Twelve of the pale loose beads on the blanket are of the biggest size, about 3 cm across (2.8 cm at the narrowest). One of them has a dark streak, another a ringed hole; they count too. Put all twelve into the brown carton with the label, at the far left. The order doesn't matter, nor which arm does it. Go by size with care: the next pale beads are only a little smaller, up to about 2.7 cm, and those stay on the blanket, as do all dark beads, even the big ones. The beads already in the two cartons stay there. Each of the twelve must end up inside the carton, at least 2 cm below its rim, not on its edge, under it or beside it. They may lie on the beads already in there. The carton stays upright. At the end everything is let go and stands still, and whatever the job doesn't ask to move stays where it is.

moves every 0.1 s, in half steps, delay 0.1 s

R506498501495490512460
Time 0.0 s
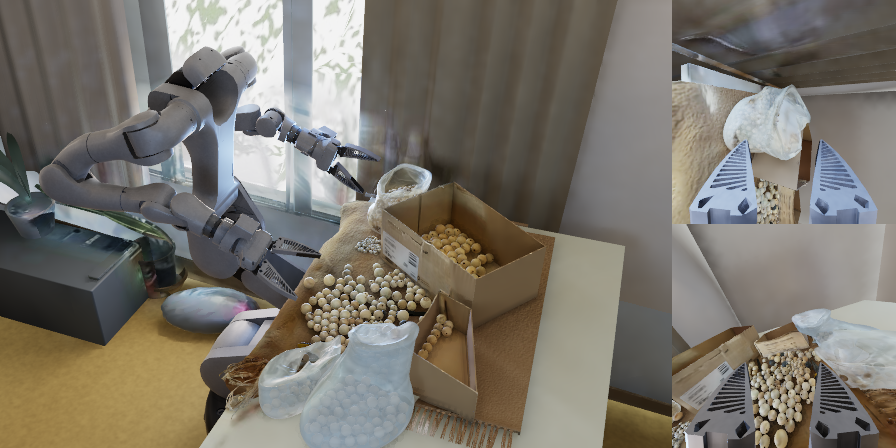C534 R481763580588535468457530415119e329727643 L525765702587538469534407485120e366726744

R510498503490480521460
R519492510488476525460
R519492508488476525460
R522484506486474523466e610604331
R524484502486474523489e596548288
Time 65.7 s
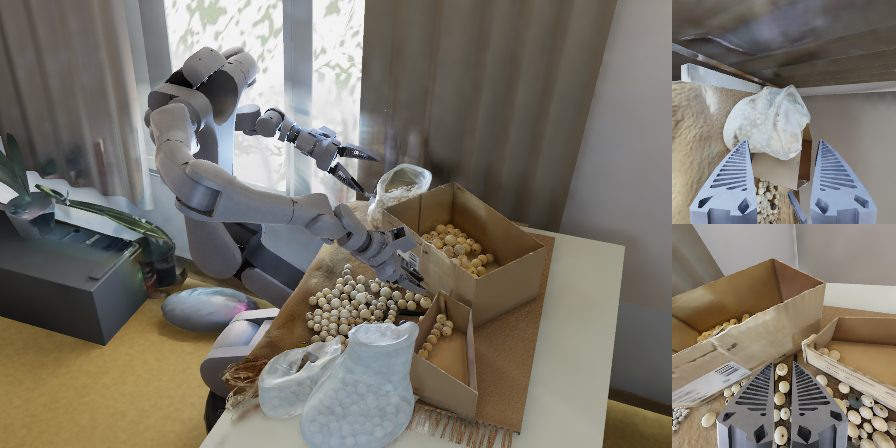C534 R552786598564573524513521403029e425691546 L525765702587538469534407485120e366726744

R489530511e502508502
R495510506
R496506504
R496506502
R496506500
R496506502
R496506502
R496504500
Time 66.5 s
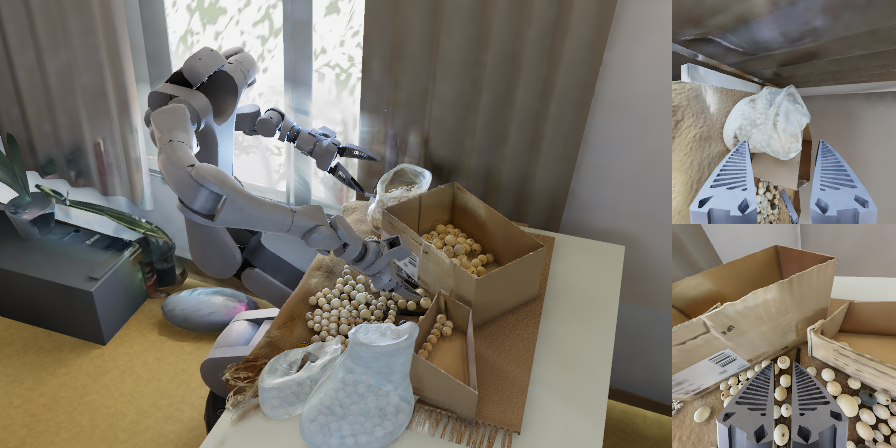C534 R551792600564572526515521403029e426693547 L525765702587538469534407485120e366726744

hold
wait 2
R504504500499502508500
R510508503499504514500
R516504505499506514500
R516502505497506514500
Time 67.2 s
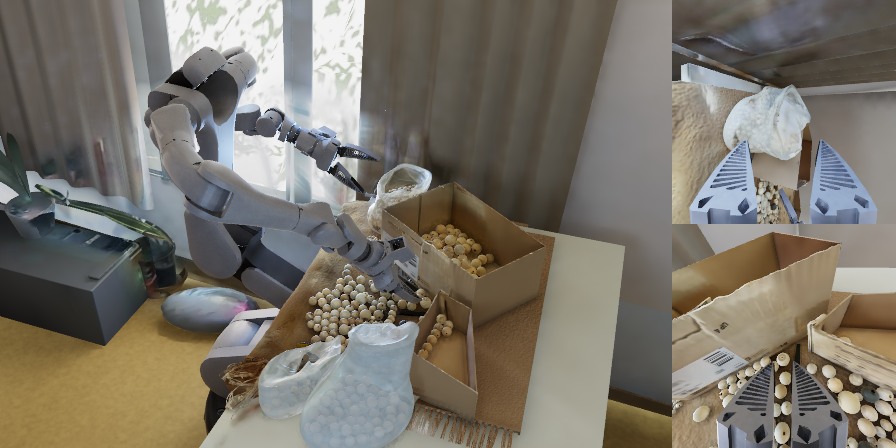C534 R551794600560576524512522403029e430692548 L525765702587538469534407485120e366726744

R514504505497502510500
R514506505
R511510507
R511512509
R513512509
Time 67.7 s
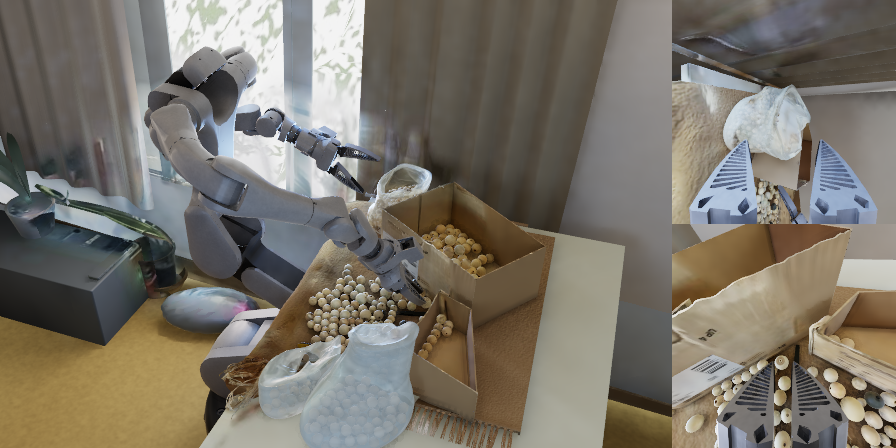C534 R554797600556580522510520402029e436691551 L525765702587538469534407485120e366726744

R513510509
R509504509
R509504507
R509504507
R509504507
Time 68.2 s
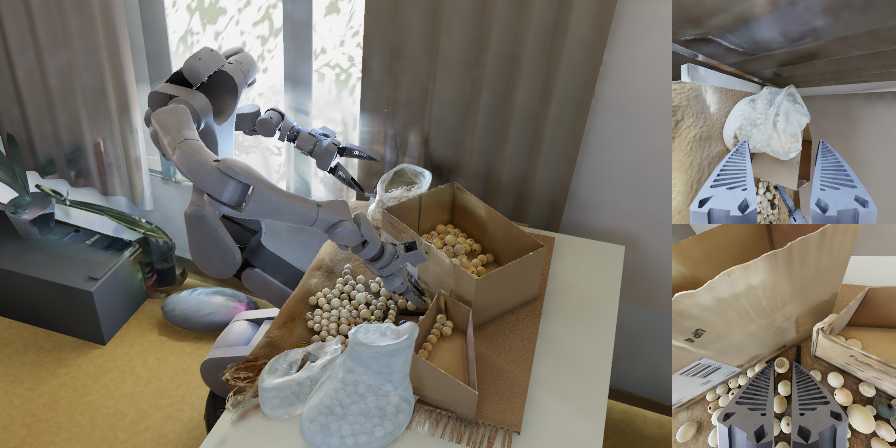C534 R556800601556580522510520402029e439693552 L525765702587538469534407485120e366726744

R509504507
R509506507
R507508509
R505504507
R506498505
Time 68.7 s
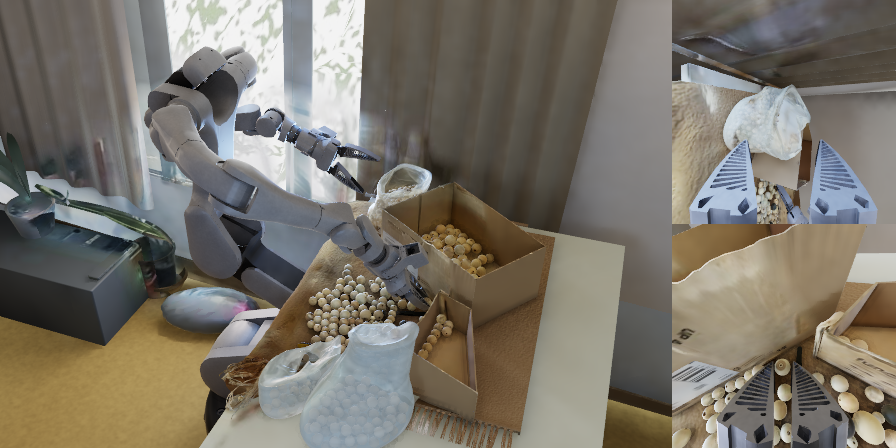C534 R557802602556580522510520402029e440694553 L525765702587538469534407485120e366726744

R506496505
R506494505
R504494504
R502496502
hold
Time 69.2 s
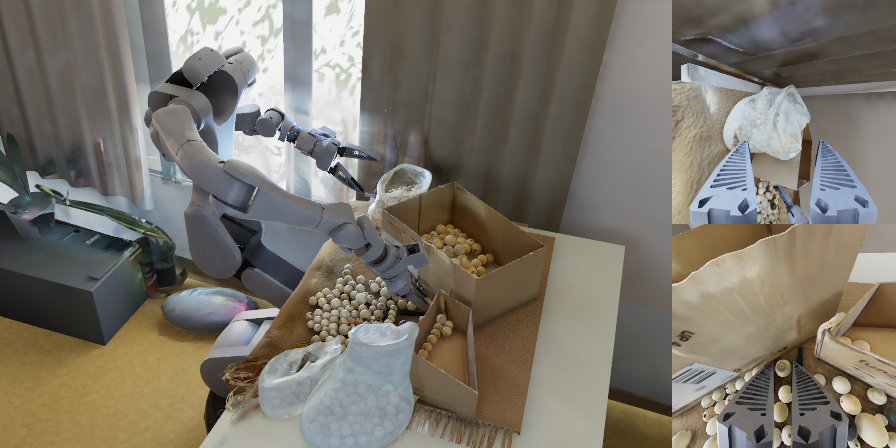C534 R557802602556580522509520403029e441695553 L525765702587538469534407485120e366726744

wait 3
R500500500500500500495
R500500500500500500495
R500500500500500500494
R500500500500500500494
R500500500500500500495
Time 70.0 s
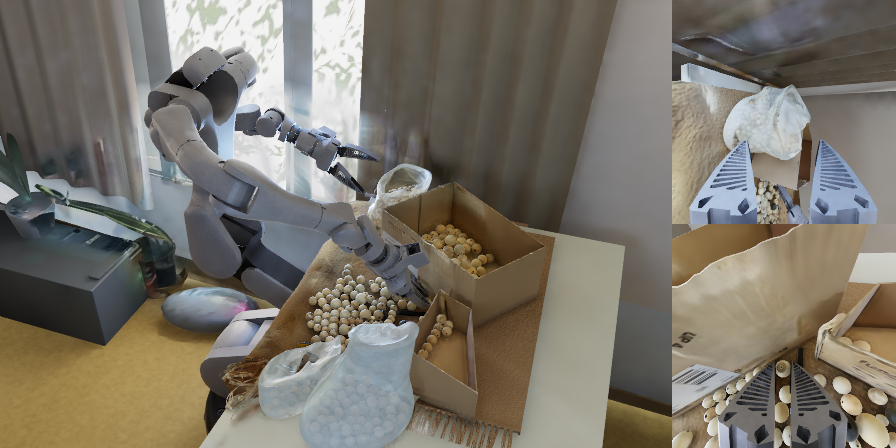C534 R558802602556580522509521403025e440694553 L525765702587538469534407485120e366726744

R500500500500500500495
R488482495500500500507
R477466490
R465440483496494500500
R458424480490486501500
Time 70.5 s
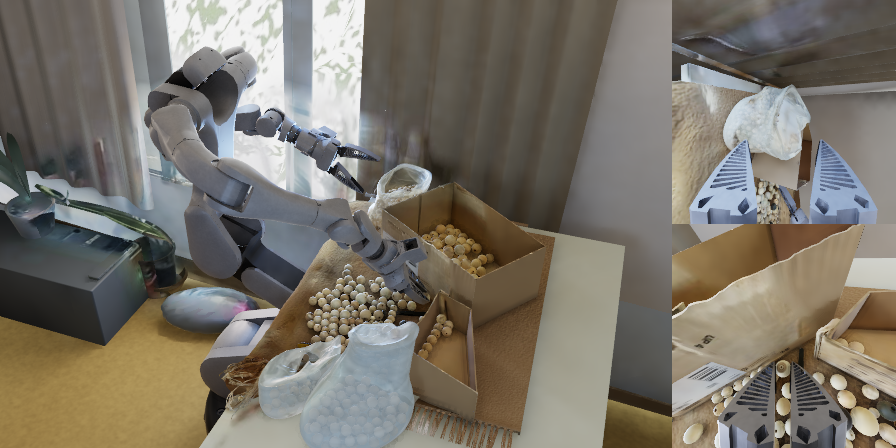C534 R555796602556579523510521403025e438691552 L525765702587538469534407485120e366726744

R477406486484478499500
R492398497482474498500
R506396505480472500500
R515394509480472500500
R523396508480472498500
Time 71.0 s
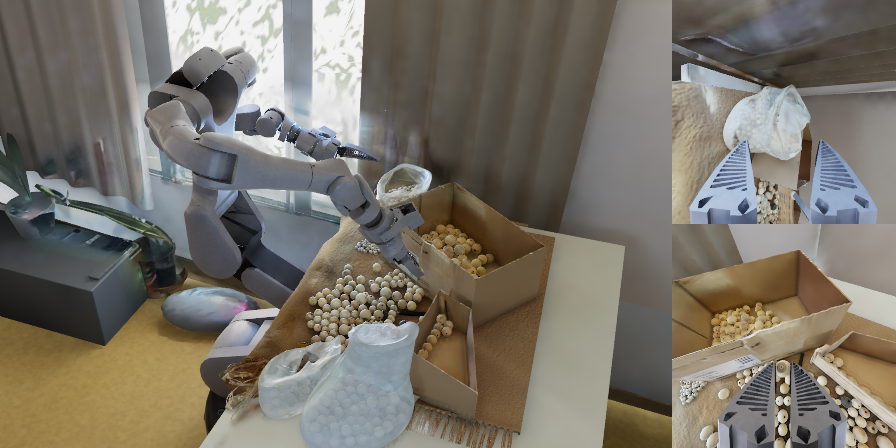C534 R551773603551583524529510405025e436677551 L525765702587538469534407485120e366726744

R525398510480472498500
R527400512480472500500
R529402513478472500500
R529410511480476498500
R527416512482478498500
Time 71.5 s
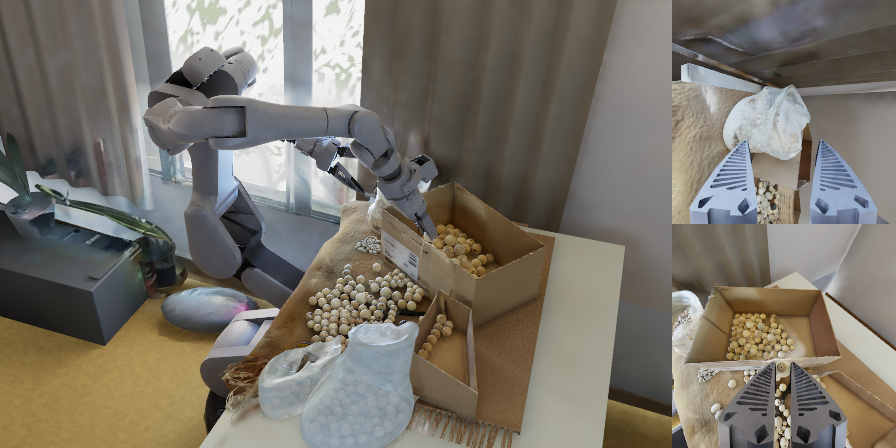C534 R557750607545586524550497414025e444662559 L525765702587538469534407485120e366726744

R516452503488488499500
R506484497494496499500
R501502490
R501502490
R499502490
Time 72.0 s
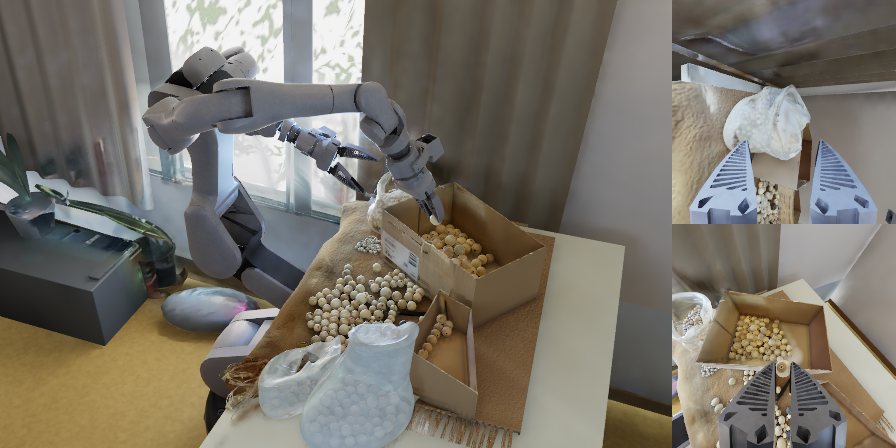C534 R560740610544587522559491420025e448656565 L525765702587538469534407485120e366726744

R499502490
R501502492
R500502496
hold
hold
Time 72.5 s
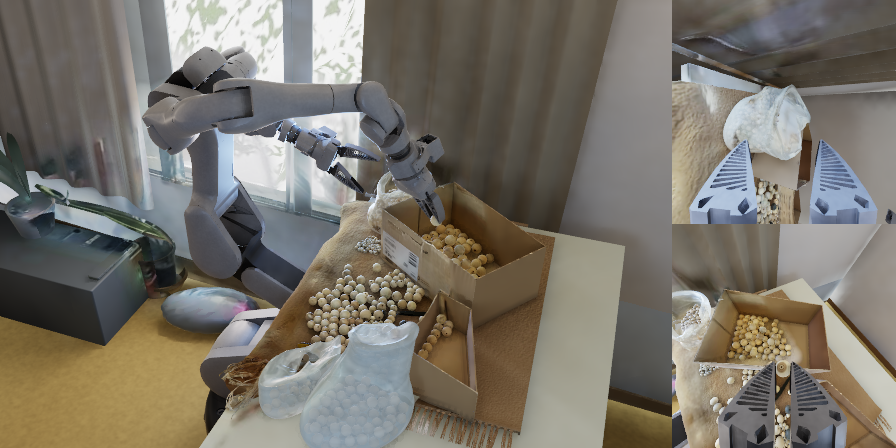C534 R560740609544587521559490420025e449657566 L525765702587538469534407485120e366726744

R510510501e510506505
R535536509496500500500e534526521
R566576528494498499500e566554542
R585612554e586584566
R589640582498496500500e591610585
R575658607e583628600
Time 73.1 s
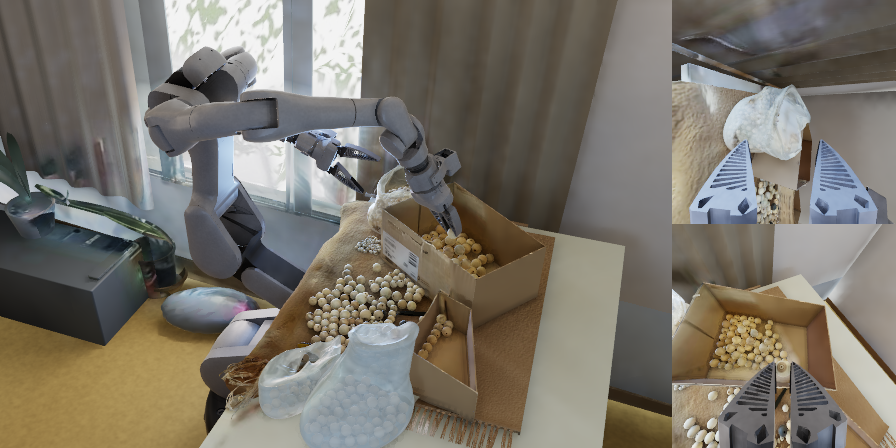C534 R575755614545588518559486420025e461668575 L525765702587538469534407485120e366726744

R551666627502496502500e564634608
R527656627504496504500e543624604
R508626611506496505500e522600586
R497578578506498503500e507564553
R496534540e500528518
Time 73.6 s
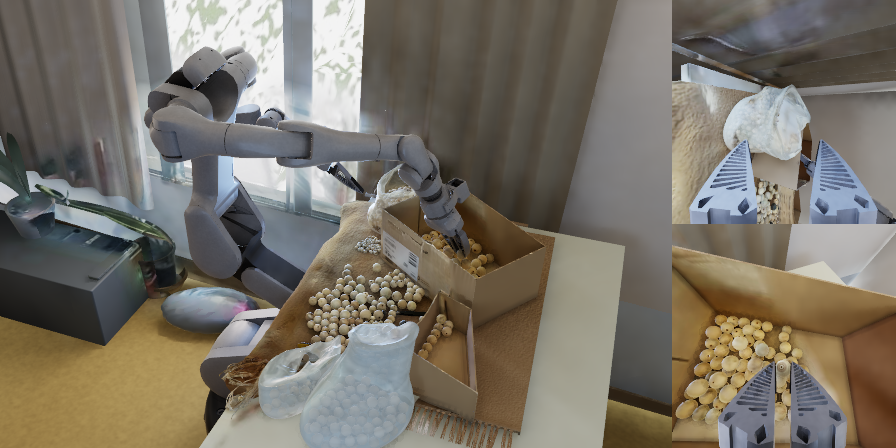C534 R585788639543588519561488421025e473694598 L525765702587538469534407485120e366726744

R501510512
R504500504
R500502504
R499502506
R501502506
R500502504
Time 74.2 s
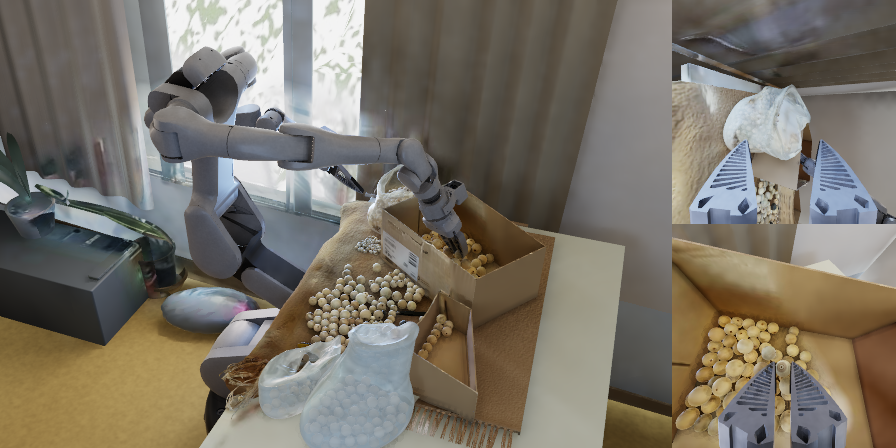C534 R585791642543588520561488422025e474697600 L525765702587538469534407485120e366726744

hold
hold
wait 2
R500500502500500500514
R500500500500500500506
hold
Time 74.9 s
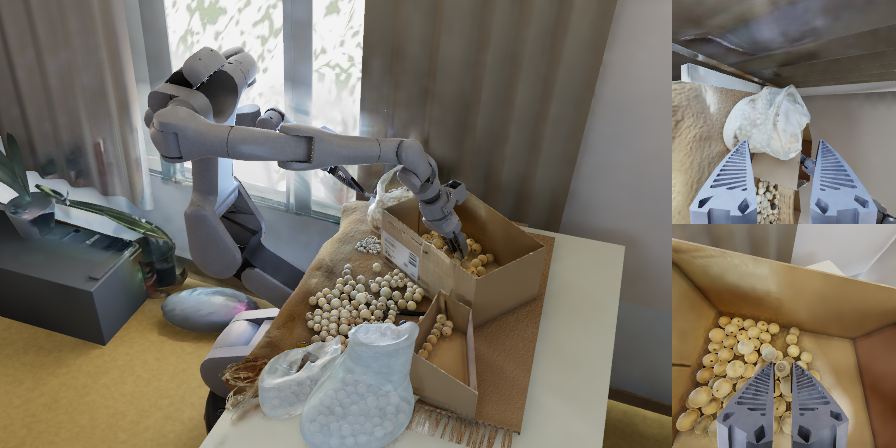C534 R585791642543588521561489421030e474697600 L525765702587538469534407485120e366726744

hold
hold
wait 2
R490478495
R479458490
R468424475496488500500
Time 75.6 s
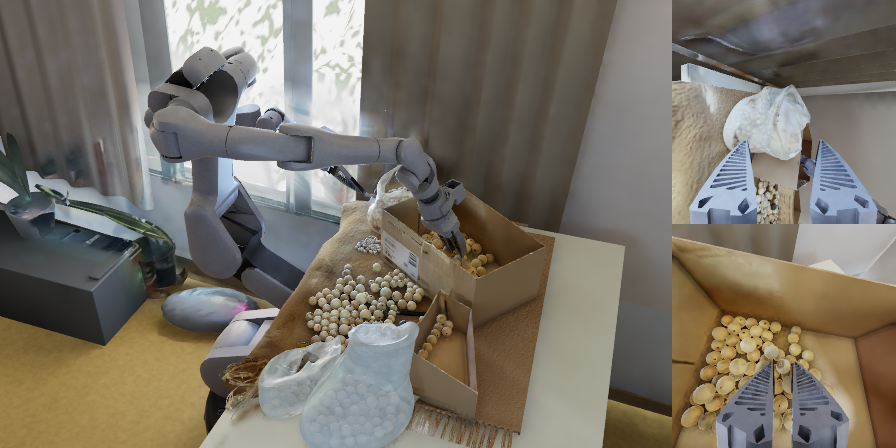C534 R583789642543588521561489422031e473695597 L525765702587538469534407485120e366726744

R461406464492478501500
R460398450488474501500
R459398448488472501500
R459396446488472501500
R461394448488472499500
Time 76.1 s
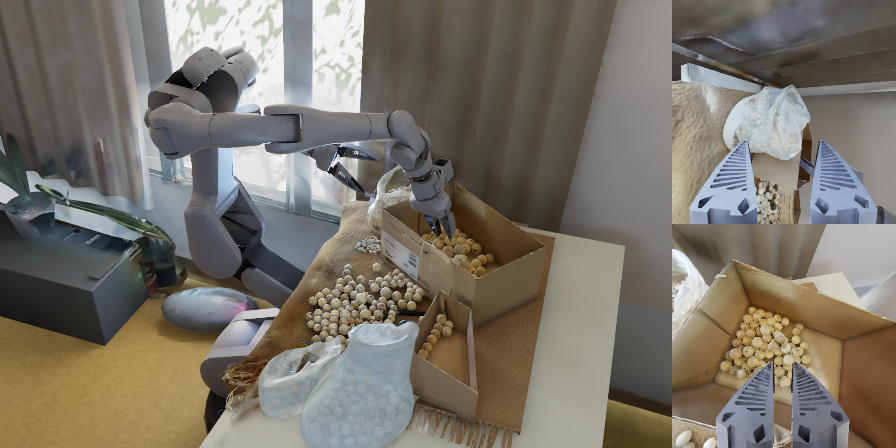C534 R571769634535591523577487437031e468676584 L525765702587538469534407485120e366726744

R460396450488472499500
R458396450490472501500
R459396448490472501500
R461398448488472499500
R462406452488472499500
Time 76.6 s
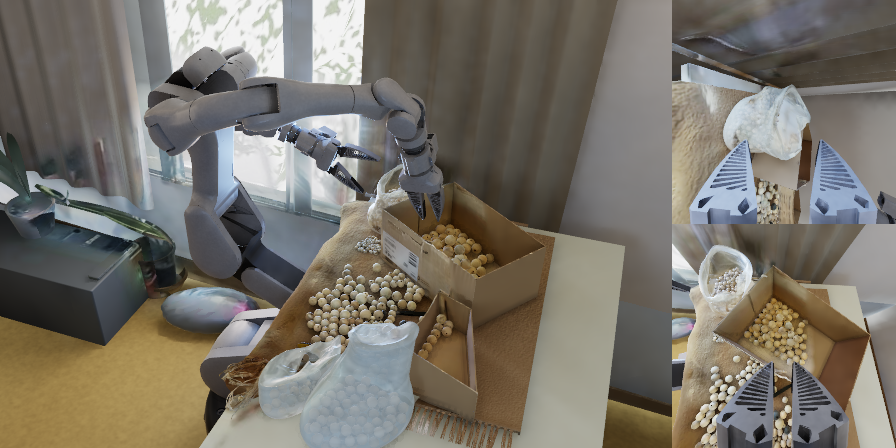C534 R558746622526594523590485460031e459659576 L525765702587538469534407485120e366726744

R464412455490474499500
R482446472494486497500
R499476490
R500494496
R503496494
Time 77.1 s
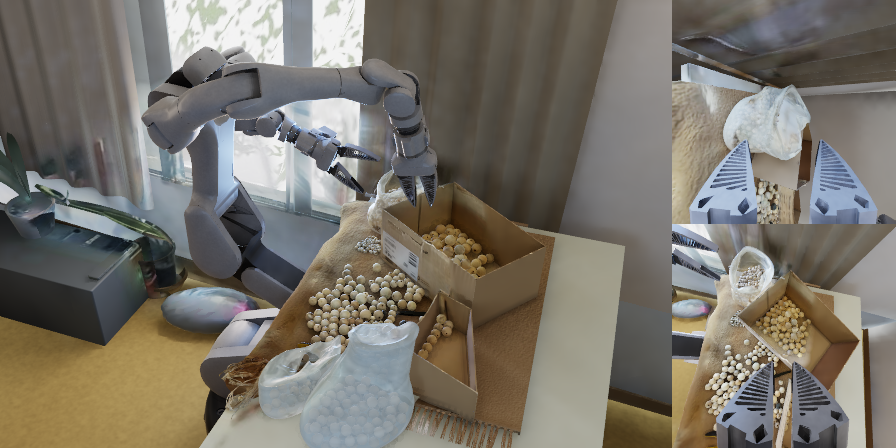C534 R552733616523595522595483474031e453651573 L525765702587538469534407485120e366726744

R503496494
R503498494
R500498496
hold
hold
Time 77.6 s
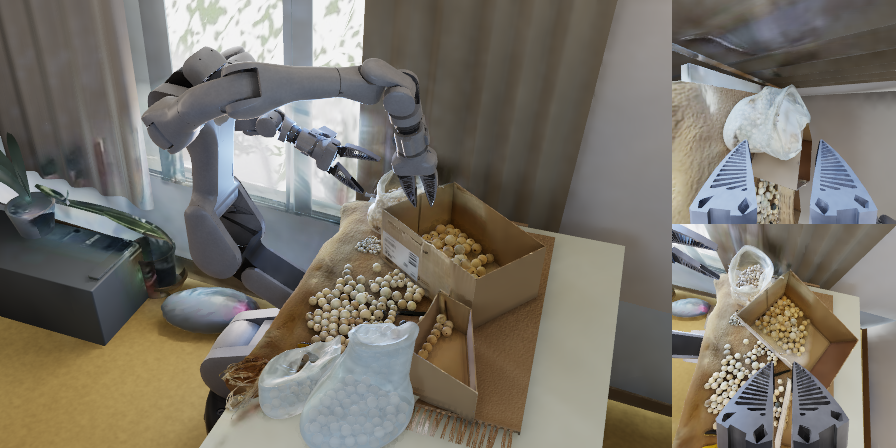C534 R552733616524595522595482474031e453651573 L525765702587538469534407485120e366726744

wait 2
R501518494498496502500e504508500
R496566482490486501500e511524495
R484628474480472504500e515546487
R464678479477460506500e518564484
R440702493479450510500e516574479
R419702513485444513500e514578481
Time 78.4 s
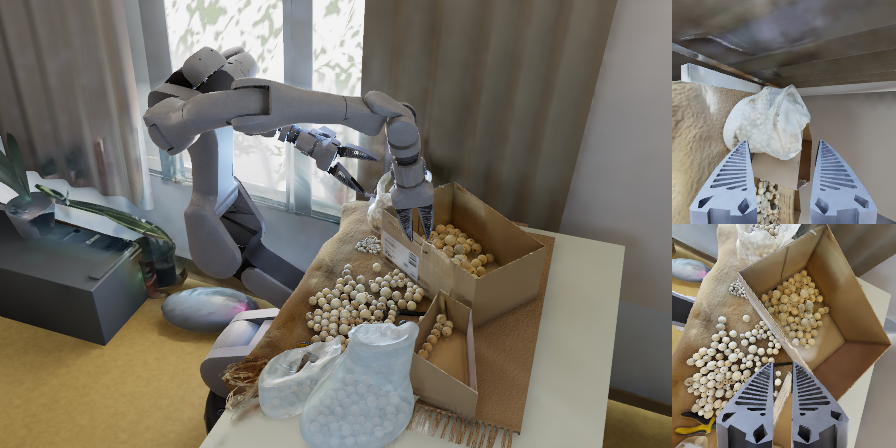C534 R548759609519598511598481499031e455659570 L525765702587538469534407485120e366726744

R407682530493446513500e510574483
R411646534499456512500e505560486
R435592528501472508500e503538492
R470538517502488504500e502518498
R491510507
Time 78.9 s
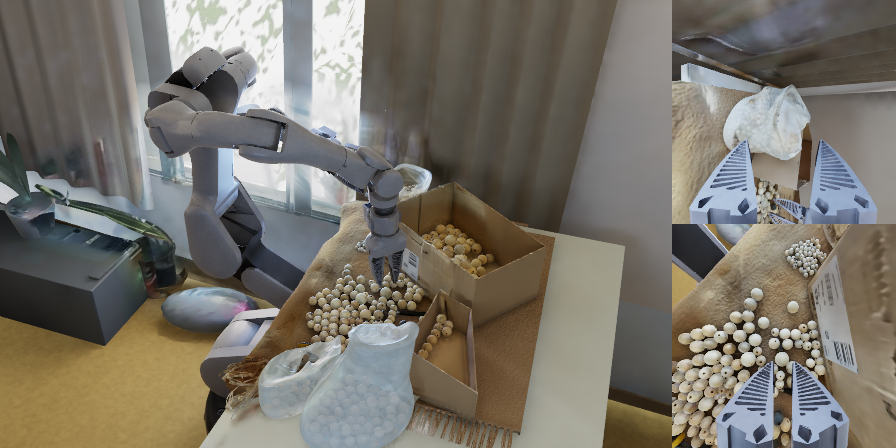C534 R530794613507599509593490536031e457673567 L525765702587538469534407485120e366726744

R498502502
hold
R500502504
R500502504
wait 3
R502506502
R504514504
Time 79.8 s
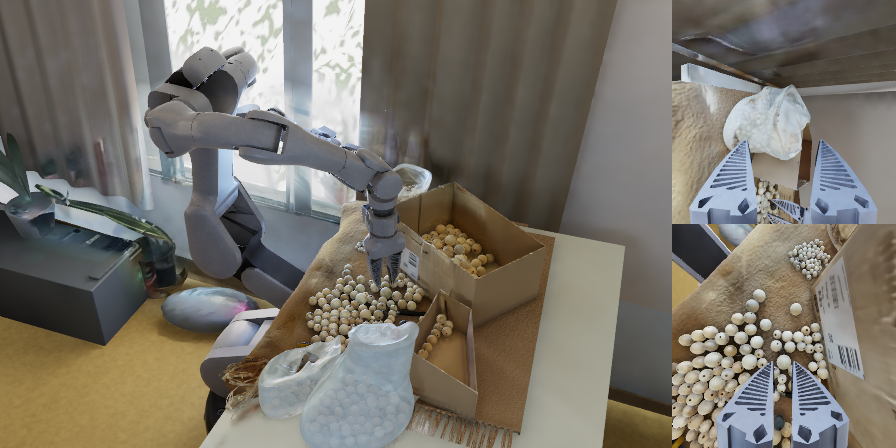C534 R529795613507599509593490536031e457674567 L525765702587538469534407485120e366726744

R504518504
R504518502
R502518502
R502518502
R502516500
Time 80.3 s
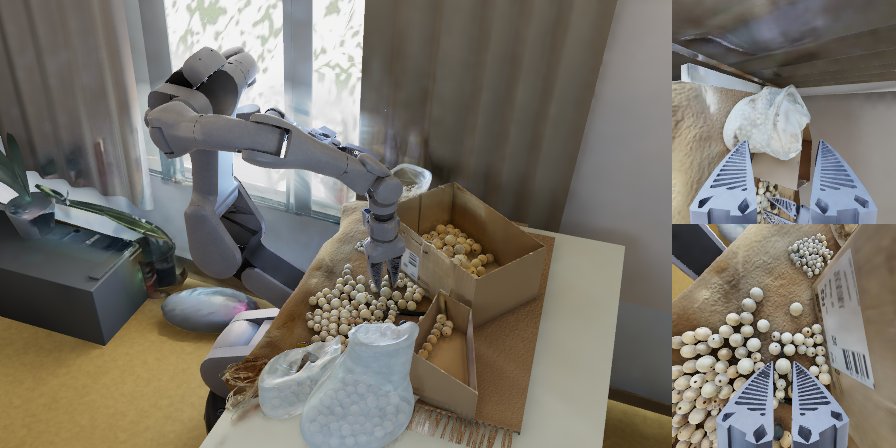C534 R530799615507599510593490537031e458677568 L525765702587538469534407485120e366726744

R502514498
R502512498
R502512496
R502514496
R500514498
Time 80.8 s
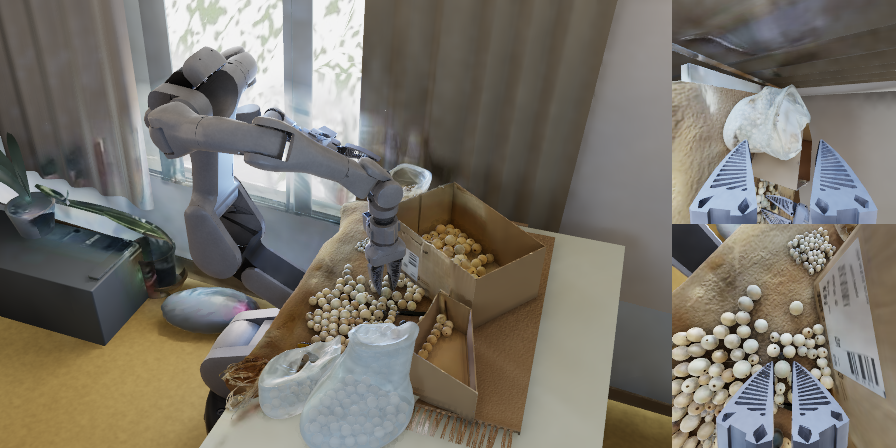C534 R530802615507599510593490536031e459678568 L525765702587538469534407485120e366726744

R500510498
R500504498
hold
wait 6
R500500498500500500495
R500500498500500500495
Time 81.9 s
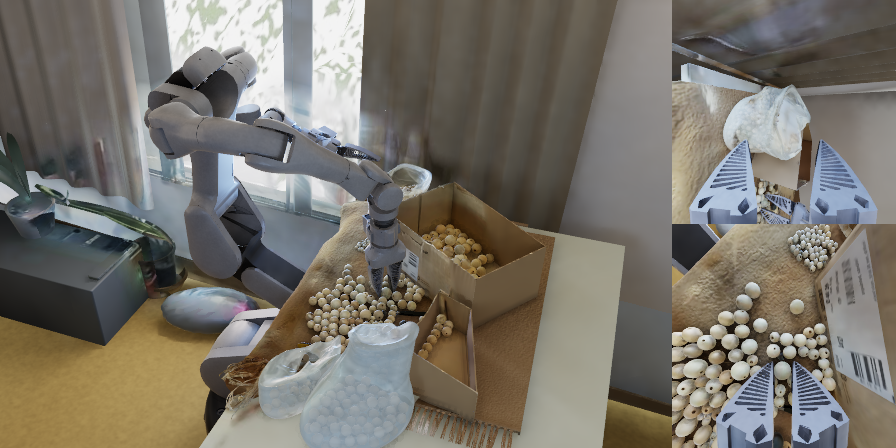C534 R530804615507599510593490536030e459679569 L525765702587538469534407485120e366726744

R500500498500500500494
R500500500500500500494
R500500500500500500495
R500500500500500500495
R498474498500500500507
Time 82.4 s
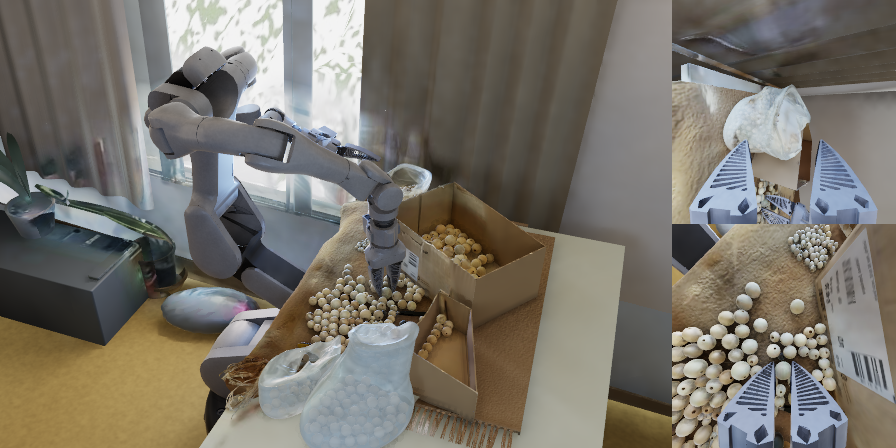C534 R530804615507599510593490536027e459679569 L525765702587538469534407485120e366726744

R496450496
R507416493502506496500
R516394495507510493500
R535384495509512489500
R545386492511514489500
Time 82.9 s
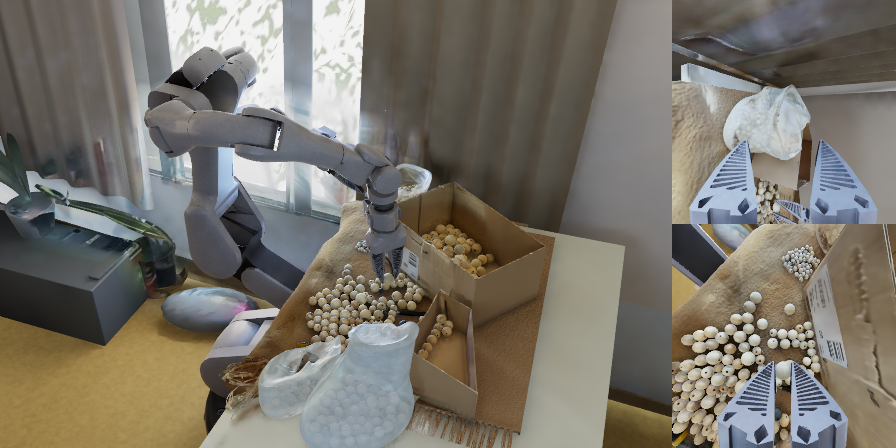C534 R532787613510599511594486533027e454671565 L525765702587538469534407485120e366726744

R551388493511516489500
R555390493511516489500
R557392493511514489500
R559394491511514487500
R555400495511514489500
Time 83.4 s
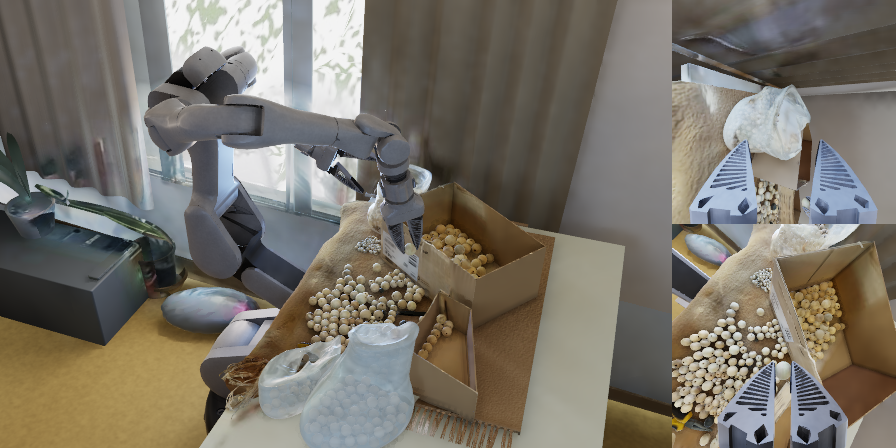C534 R546761610522596517595475519027e450663563 L525765702587538469534407485120e366726744

R551406497509512491500
R530444499505508494500
R508480505
R497494508
R497494508
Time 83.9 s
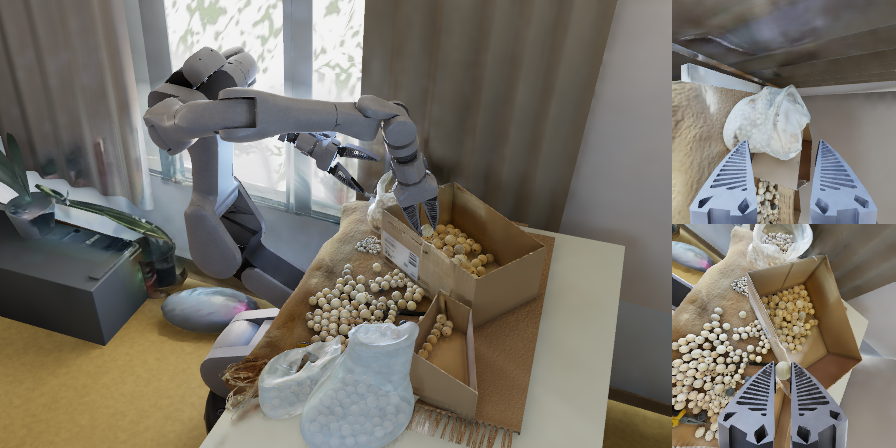C534 R554747608529594519594469511027e449660564 L525765702587538469534407485120e366726744

R499494508
R499496508
R499496506
R500498504
hold
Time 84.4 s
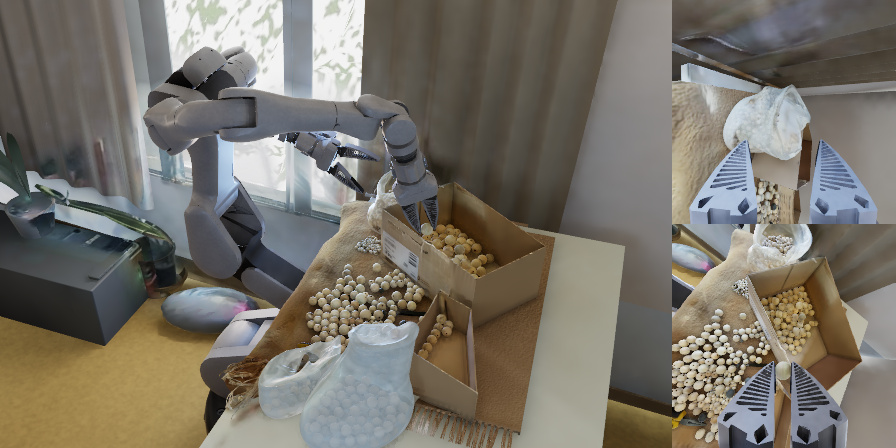C534 R554747609529594520594469511027e450661565 L525765702587538469534407485120e366726744

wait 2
R515508507500500498500e510508505
R556532527501502494500e536530521
R601568557501508488500e568564546
R628606592503510484500e588598572
R627636626507512485500e590628597
R609652652511514485500e576646615
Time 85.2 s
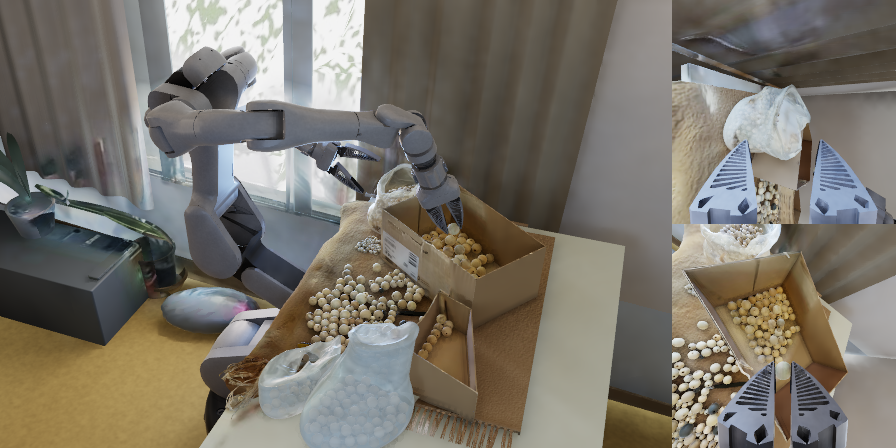C534 R576758624540589521591458504027e462674576 L525765702587538469534407485120e366726744

R576658662515516489500e553650623
R541650650516518495500e527638619
R513624620514516499500e509610601
R497584574508510501500e498568562
R495542530e498530526
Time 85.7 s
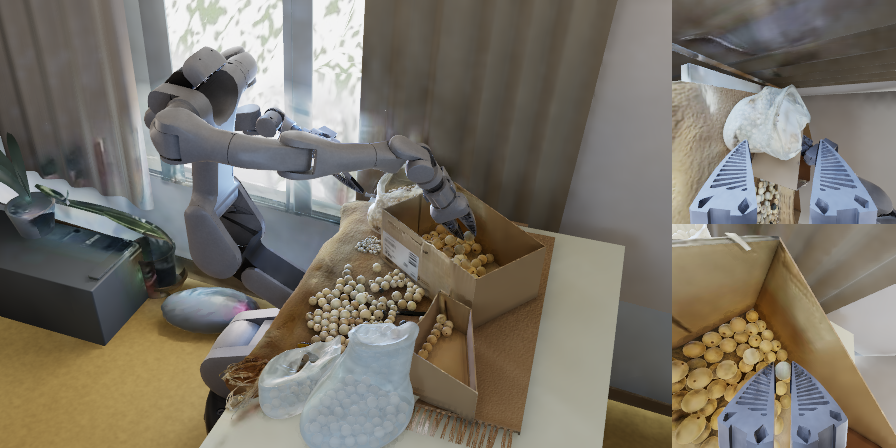C534 R592788658550583526587452485027e473703602 L525765702587538469534407485120e366726744

R500514504
R504502496
R504502496
R502502496
hold
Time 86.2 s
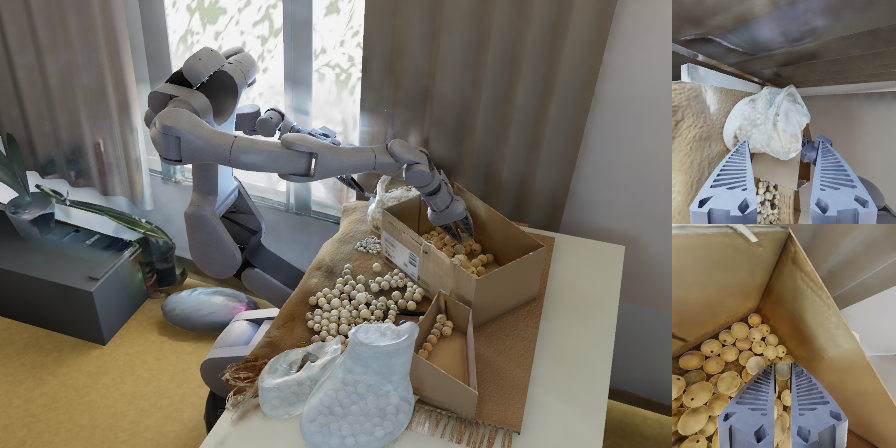C534 R592791661550583526586453483027e473706605 L525765702587538469534407485120e366726744

hold
hold
hold
R500500500500500500514
hold
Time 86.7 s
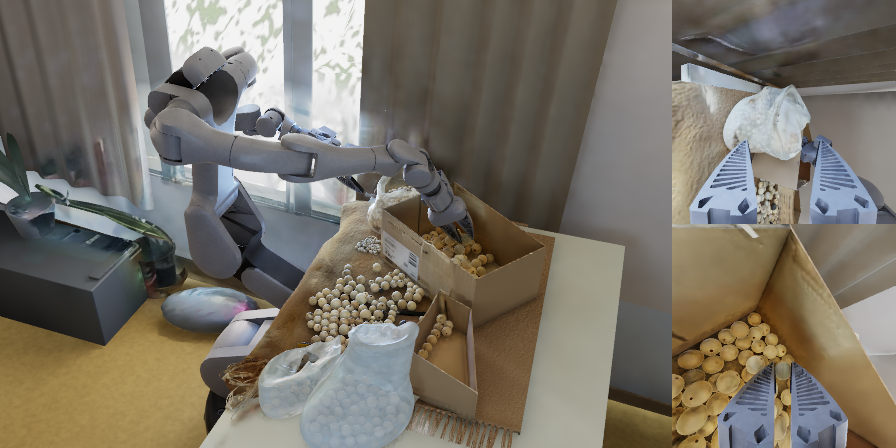C534 R592791660550583525586452484029e473707605 L525765702587538469534407485120e366726744

R500500500500500500496
R500500500500500500492
hold
hold
hold
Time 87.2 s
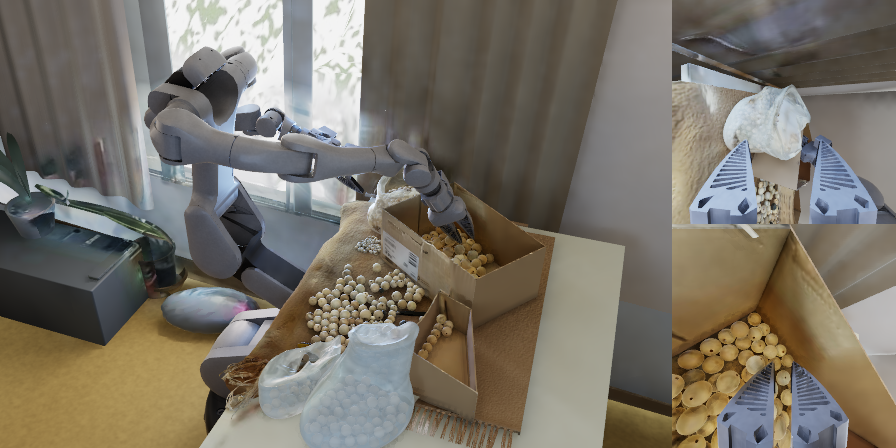C534 R592791660550583525586452484029e473706604 L525765702587538469534407485120e366726744

hold
R488480495
R477460488
R460434474494490501500
R447418463490478503500
R440414454486474505500
R440412450484472503500
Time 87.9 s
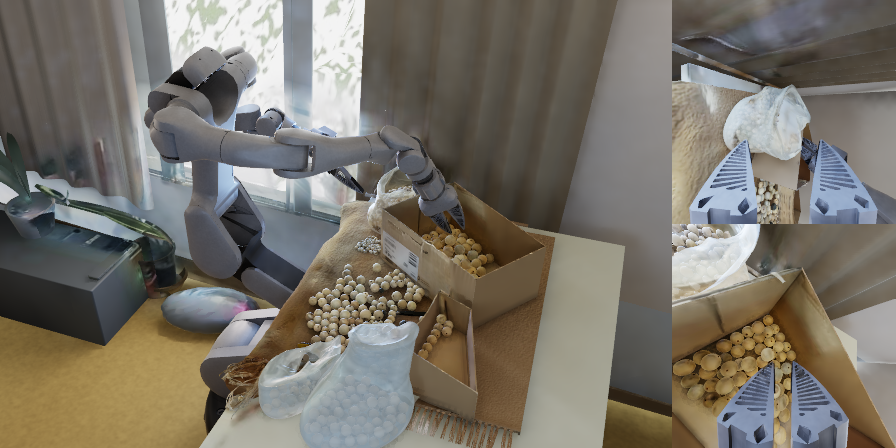C534 R582779656546585527589454495029e471695591 L525765702587538469534407485120e366726744

R438412452484472503500
R438414452486472503500
R438414452486472503500
R436416450484472505500
R434416450484472505500
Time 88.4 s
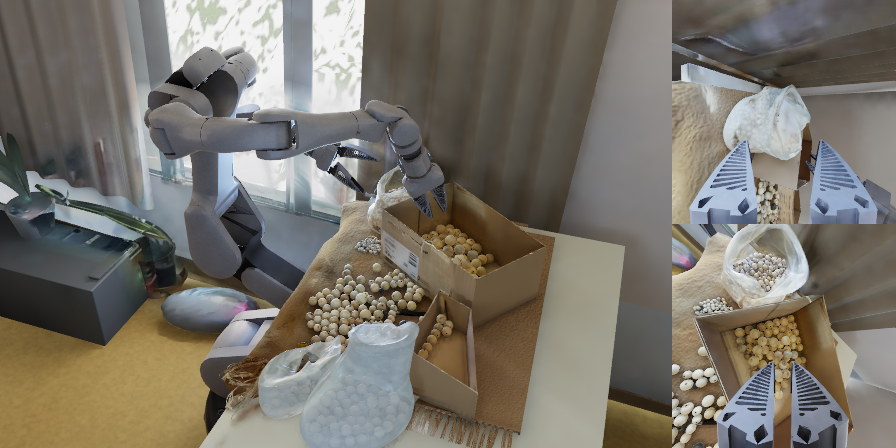C534 R564759646536590525588458524029e464676576 L525765702587538469534407485120e366726744

R434418452484472503500
R438424454486474503500
R442430457486476503500
R468460473492486501500
R491486489
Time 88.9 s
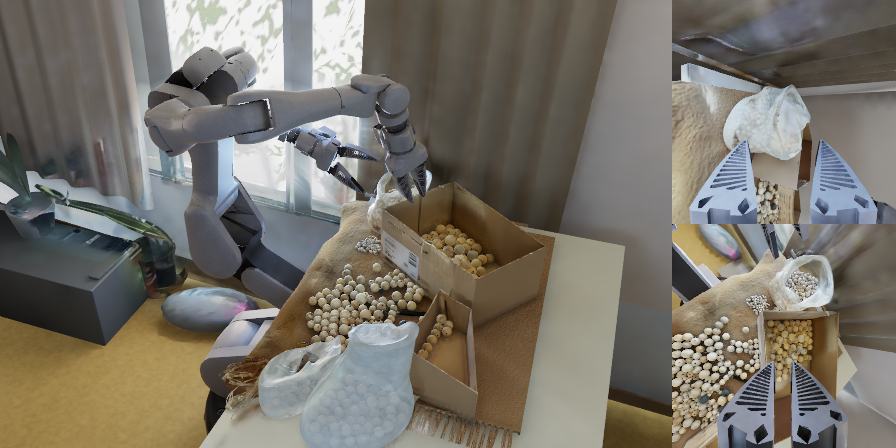C534 R549741636528594521581465548029e456663569 L525765702587538469534407485120e366726744

R497500494
R497502494
R497502494
hold
hold
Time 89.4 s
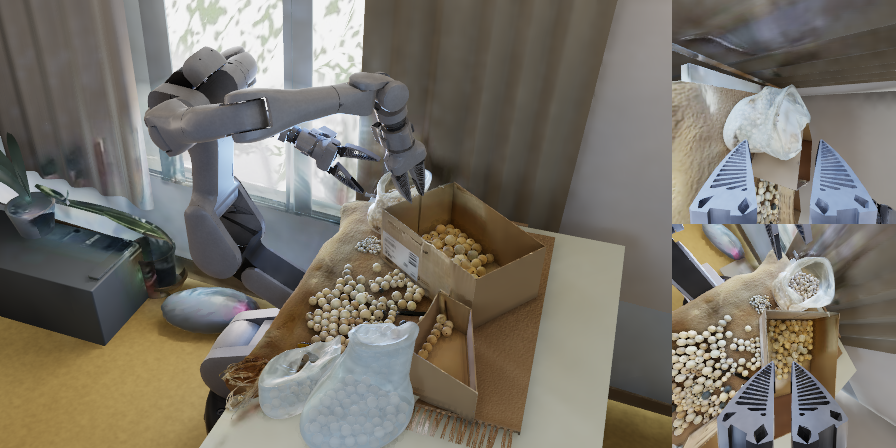C534 R548740635528594521580466549029e455662568 L525765702587538469534407485120e366726744

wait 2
R497514490496496500500e500500498
R484552460484488499500e491502491
R462598430470474497500e480504478
R432630413464460501500e471504469
R394648412465450507500e461504464
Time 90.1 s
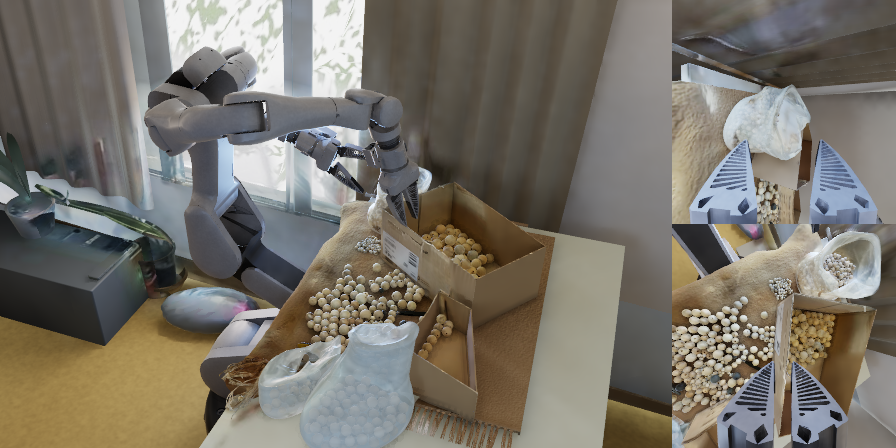C534 R542756622526596508573475564029e452663565 L525765702587538469534407485120e366726744

R361648421471444511500e455502462
R337636439478444518500e455502464
R333612461486448521500e459502470
R354582477494460520500e466502477
R404546493499476512500e477500486
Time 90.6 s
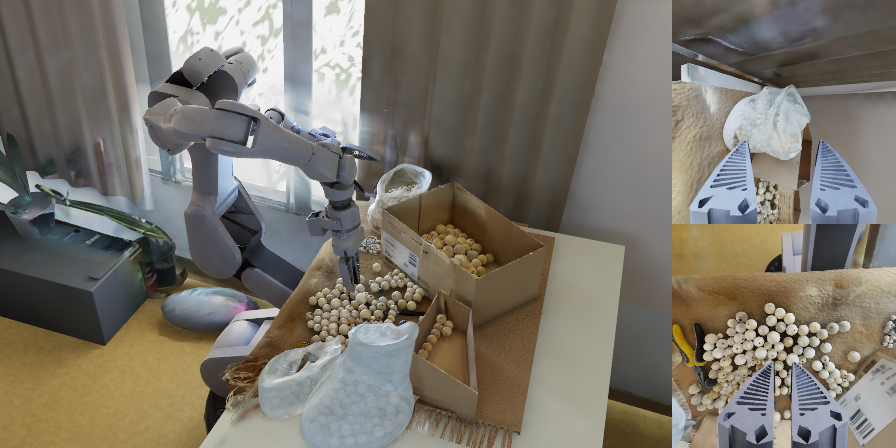C534 R508790604513599495539499592029e442664557 L525765702587538469534407485120e366726744

R466514503502490504500e490498495
R495500506
hold
hold
hold
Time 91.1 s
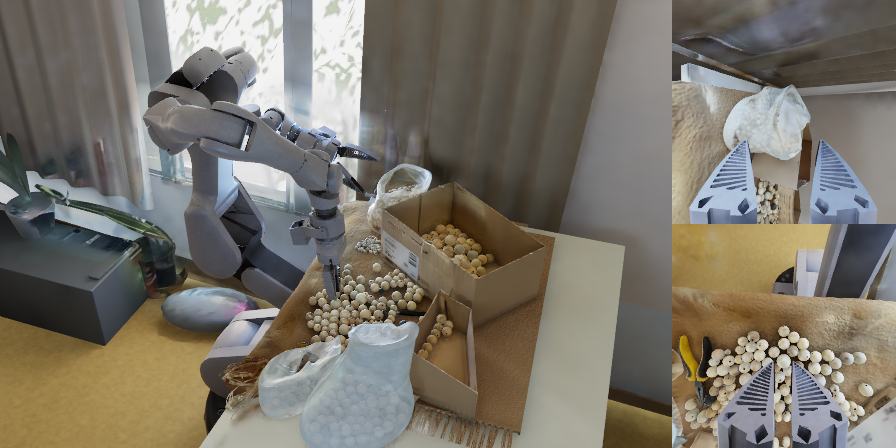C534 R496795603508600496528502596029e440664556 L525765702587538469534407485120e366726744

hold
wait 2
R502508498505500509500
R504516498510500519500
R502514502509500517500
R497512506503500506500
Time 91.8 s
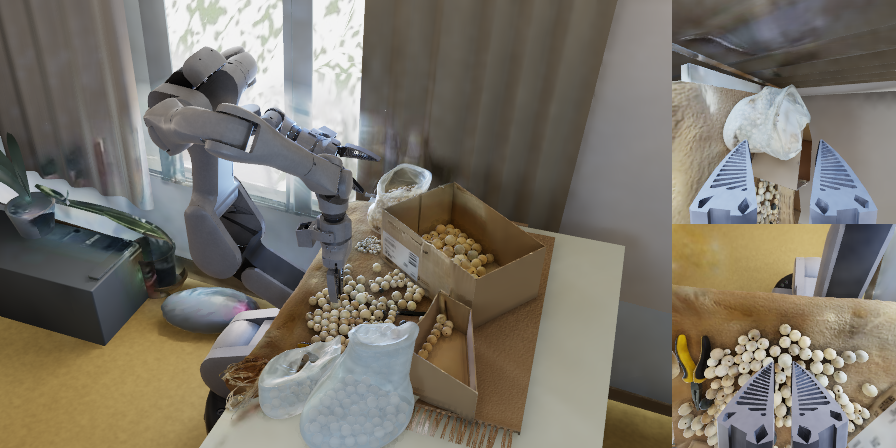C534 R497797601501600499528500596029e442666556 L525765702587538469534407485120e366726744

R495510510
R499510510
R499512506
R502512504
R504510502
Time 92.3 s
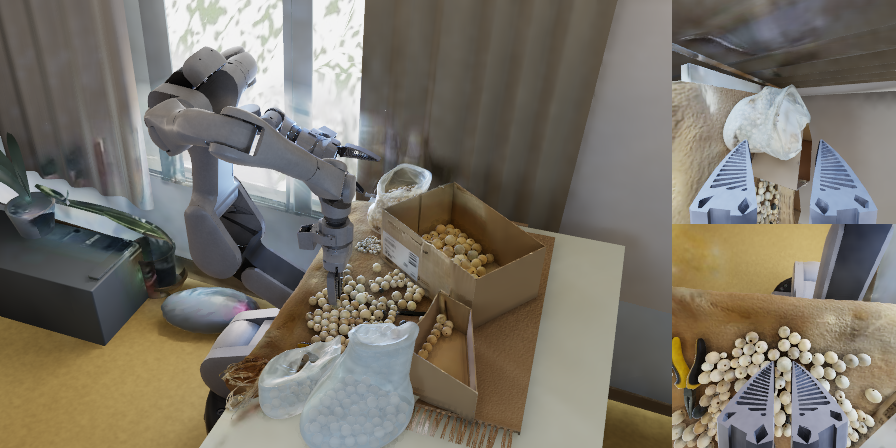C534 R496799602499600501528500596029e443668557 L525765702587538469534407485120e366726744

R502510502
R502512502
R502512502
R502512502
R502512502
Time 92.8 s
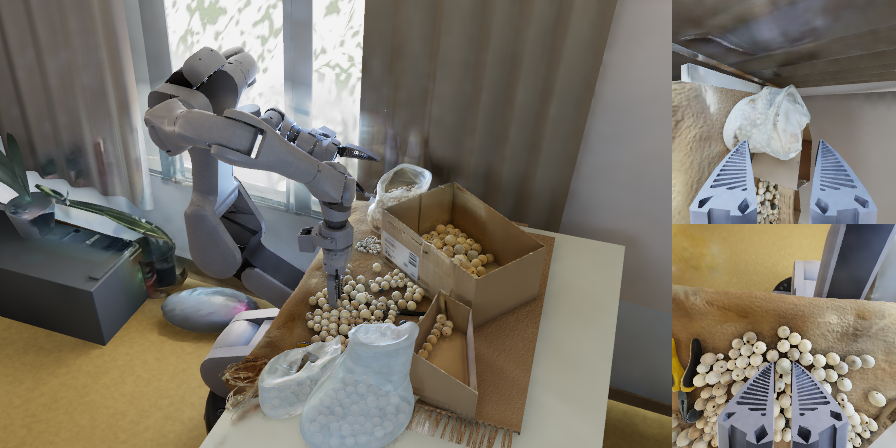C534 R496801602499600501528499596029e444669557 L525765702587538469534407485120e366726744

R502512500
R502512500
R502512500
R500508500
R500506500
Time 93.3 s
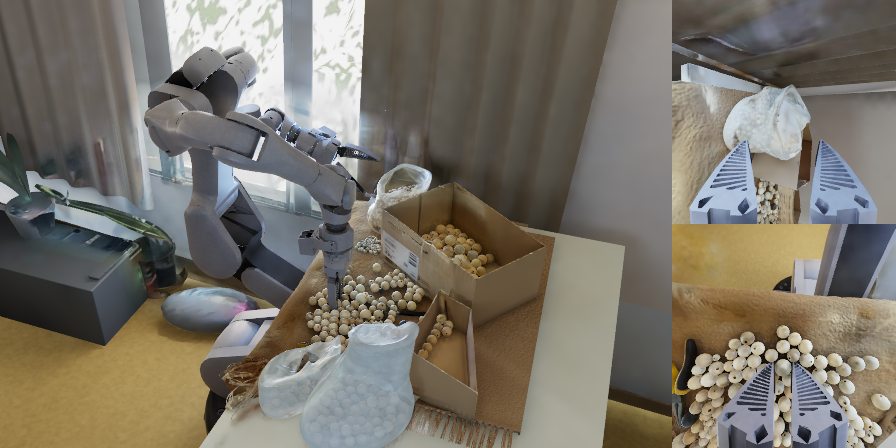C534 R496803602500600501528499596029e445670557 L525765702587538469534407485120e366726744

hold
hold
hold
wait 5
R500500500500500500495
R500500500500500500495
